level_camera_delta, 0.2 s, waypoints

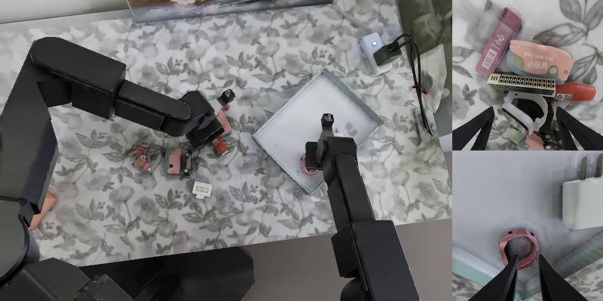R 247 907 127, 0 100 -2, 100 0 -8, 25. L -67 901 224, 0 100 0, 62 1 -78, 74. Camera 947, 0 99 17, 100 0 0

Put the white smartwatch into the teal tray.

R522448492503501499501 L498510499500500500501
